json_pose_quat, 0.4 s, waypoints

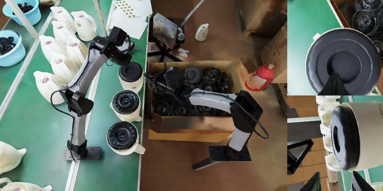R 353 43 238, 61 76 -23, -15 -18 -97, 37. L 427 153 274, 41 -24 -88, -50 -87 0, 0. Camera -162 43 950, 49 2 -87, 0 -100 -2
{"right": {"position": [0.353, 0.043, 0.238], "rotation": [0.585, -0.741, 0.260, -0.204], "gripper": 0.037}, "left": {"position": [0.427, 0.153, 0.274], "rotation": [0.065, 0.937, -0.251, 0.235], "gripper": 0.000}}

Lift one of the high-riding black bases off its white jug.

{"right": {"position": [0.368, 0.062, 0.230], "rotation": [0.587, -0.740, 0.259, -0.204], "gripper": 0.036}, "left": {"position": [0.447, 0.168, 0.238], "rotation": [0.056, 0.946, -0.227, 0.225]}}
